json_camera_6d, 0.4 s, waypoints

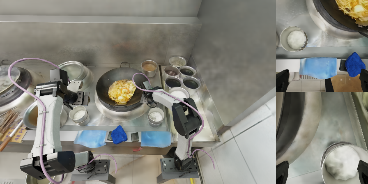R 97 75 914, 12 26 96, 96 22 -18, 87. L -319 46 676, 1 21 98, 100 1 -1, 90. Camera 917, 1 -64 -77
{"right": {"position": [0.097, 0.075, 0.914], "rotation": [0.260, -0.940, 0.219, 0.959, 0.224, -0.177], "gripper": 0.087}, "left": {"position": [-0.319, 0.046, 0.676], "rotation": [0.013, -0.977, 0.214, 1.000, 0.011, -0.010], "gripper": 0.090}}

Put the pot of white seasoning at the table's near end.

{"right": {"position": [0.097, 0.131, 0.906], "rotation": [0.211, -0.887, 0.411, 0.967, 0.128, -0.219], "gripper": 0.086}, "left": {"position": [-0.319, 0.046, 0.676], "rotation": [0.012, -0.977, 0.214, 1.000, 0.010, -0.010], "gripper": 0.090}}
